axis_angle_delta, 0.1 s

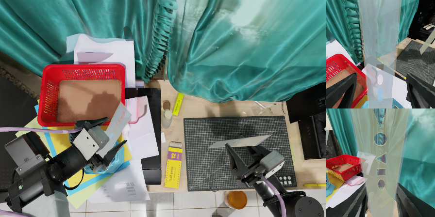R 379 8 214, 85 53 -2, 53 -85 1, 39. L 413 313 193, 61 -71 -36, -76 -65 -2, 70. Camera 318 216 768, 26 -5 -96, -2 -100 5

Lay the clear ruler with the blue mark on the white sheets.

right rotation: 0.06 1.00 -0.06 0.2; gripper: 2.8
left position: 0.0 0.1 -0.3; rotation: 0.74 0.67 0.11 0.8; gripper: 7.0
